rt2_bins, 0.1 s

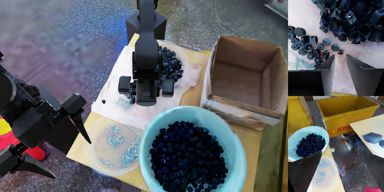R 351 -315 293, 78 0 -63, -1 -100 -1, 86. L 282 -7 26, -4 4 -100, 79 61 -1, 22. Camera 521 -278 716, -31 34 -89, 74 67 0

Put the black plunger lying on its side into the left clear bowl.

0 128 128 128 128 128 128 0 128 128 127 128 128 128 191
